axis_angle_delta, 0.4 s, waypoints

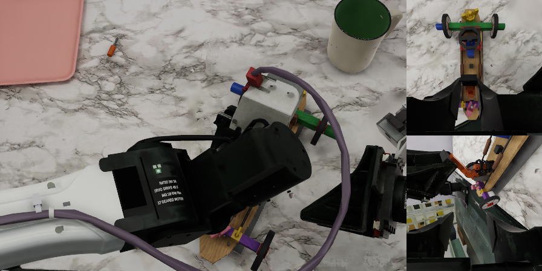R 133 -124 160, 27 87 -42, 11 -46 -88, 61. L 206 -32 174, 69 -33 -64, -44 -90 0, 26. Camera 1 -1 697, 41 6 -91, 4 -100 -5

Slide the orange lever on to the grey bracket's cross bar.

right position: 0.0 0.0 0.0; gripper: 6.1
left position: 1.4 -0.7 -2.2; rotation: 0.44 0.90 -0.03 18.2; gripper: 1.3
